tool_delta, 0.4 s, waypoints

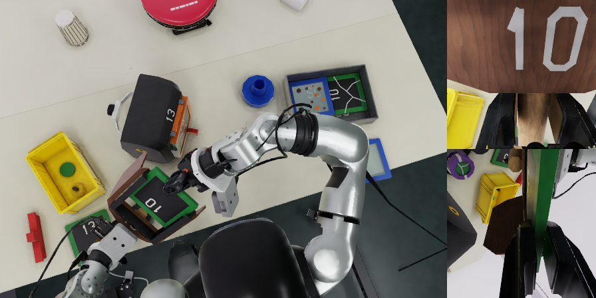R -96 683 97, -71 65 -26, -32 -63 -70, 7. L -204 851 44, 32 64 70, 72 32 -62, 22. Camera 955, 0 97 24, 100 0 0

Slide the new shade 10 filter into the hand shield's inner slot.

R503500522500500500493 L500500500500500500478
